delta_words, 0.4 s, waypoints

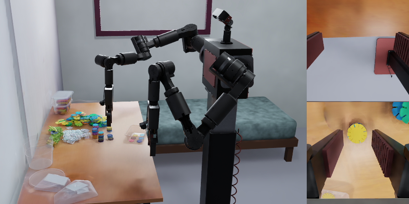R -258 799 1839, -3 100 0, -1 0 100, 38. L -8 709 1324, -4 100 1, -10 -1 99, 86. Camera 855, 0 34 94, 100 0 0

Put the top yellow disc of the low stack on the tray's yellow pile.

R left 2 down 8 tipaway 0 open 1 L right 0 tipaway 0
